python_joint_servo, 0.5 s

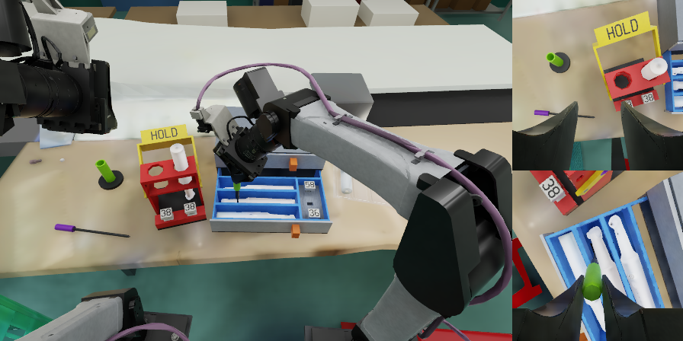R joints 37 98 84 -45 -21 -29, 297 54 161, 17 58 -80, 96 -30 -1, 17. L joints 11 62 87 -63 5 10, 260 274 333, 79 7 -61, 3 -100 -8, 42. Camera -69 -6 628, 64 3 -77, 7 -100 2
right.servo_j([0.647, 1.714, 1.473, -0.781, -0.365, -0.510])
right.gripper.move(0.017)
left.servo_j([0.197, 1.077, 1.518, -1.097, 0.085, 0.169])
left.gripper.move(0.042)

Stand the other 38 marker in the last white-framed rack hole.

right.servo_j([0.719, 1.595, 1.322, -0.632, -0.084, -0.093])
right.gripper.move(0.000)
left.gripper.move(0.043)
